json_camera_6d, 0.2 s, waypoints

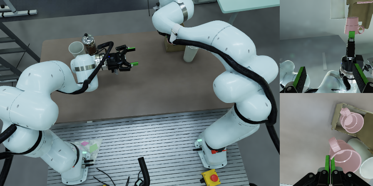R 161 -324 1136, 10 35 93, 90 -44 7, 4. L -16 -200 1080, 98 -17 5, -18 -90 39, 89. Camera 1131, -2 -40 -92
{"right": {"position": [0.161, -0.324, 1.136], "rotation": [-0.432, -0.827, 0.360, 0.896, -0.440, 0.066], "gripper": 0.004}, "left": {"position": [-0.016, -0.200, 1.080], "rotation": [0.025, 0.391, 0.920, -0.178, -0.904, 0.389], "gripper": 0.089}}

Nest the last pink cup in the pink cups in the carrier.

{"right": {"position": [0.171, -0.344, 1.156], "rotation": [-0.498, -0.793, 0.351, 0.861, -0.499, 0.095], "gripper": 0.000}, "left": {"position": [-0.016, -0.199, 1.081], "rotation": [0.018, 0.395, 0.918, -0.174, -0.903, 0.392], "gripper": 0.089}}
